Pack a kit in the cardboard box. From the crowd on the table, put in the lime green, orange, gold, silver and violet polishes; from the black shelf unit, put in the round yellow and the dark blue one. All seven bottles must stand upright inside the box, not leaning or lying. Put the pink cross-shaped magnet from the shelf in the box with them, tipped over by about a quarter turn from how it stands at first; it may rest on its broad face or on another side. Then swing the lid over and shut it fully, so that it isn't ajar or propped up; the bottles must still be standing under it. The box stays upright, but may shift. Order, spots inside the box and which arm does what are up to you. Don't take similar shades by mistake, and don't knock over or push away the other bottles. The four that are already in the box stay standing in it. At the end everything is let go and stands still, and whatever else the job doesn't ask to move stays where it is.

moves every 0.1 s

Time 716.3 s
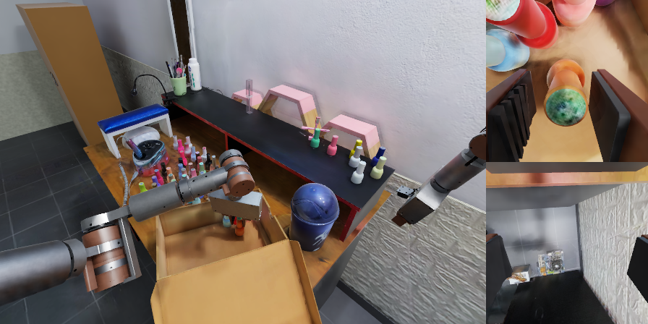C538 R613631357501596527578483560072e656613303 L495655369504599517597500474034e425601323 E500537

L500500500500500500505
hold
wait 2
L500483500
L500467500
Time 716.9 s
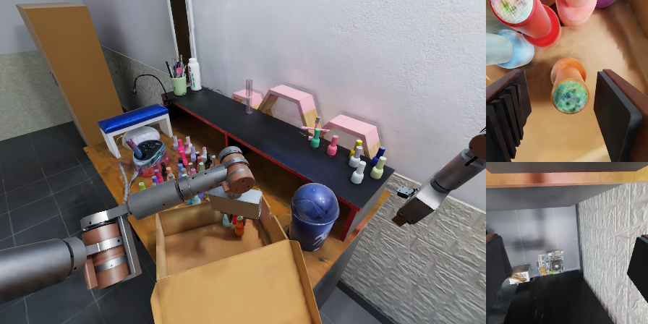C538 R613631357501596527578483560072e656613303 L494651369504599516596501474037e424599324 E500537

L498452503
L494443504
L474459513
L456478522500498499500
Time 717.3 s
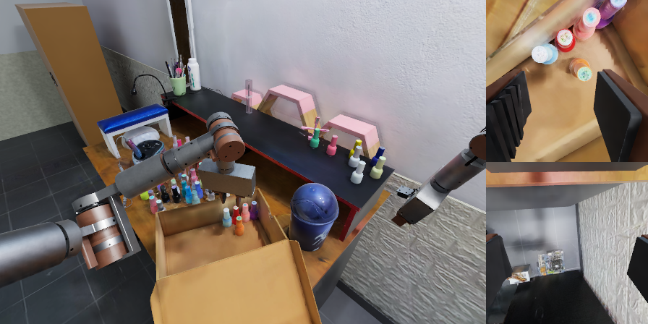C538 R613631357501596527578483560072e656613303 L487632373504599516597500474037e420592328 E500537

L445493526
L443500527501498500500
L441503527
L440503527500498500500
